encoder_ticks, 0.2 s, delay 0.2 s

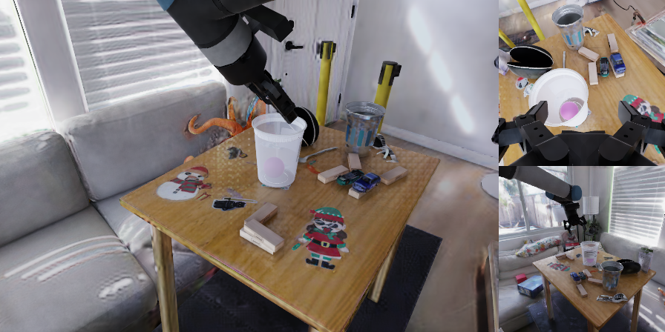R joints -171 -59 74 -86 -127 134, 621 84 208, -17 -63 -76, -89 43 -15, 85. Camera 336 594 431, 48 -71 -52, -83 -56 0
100,1381,2889,1075,608,3577,85

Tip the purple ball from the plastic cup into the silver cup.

86,1379,2952,1003,604,3559,45
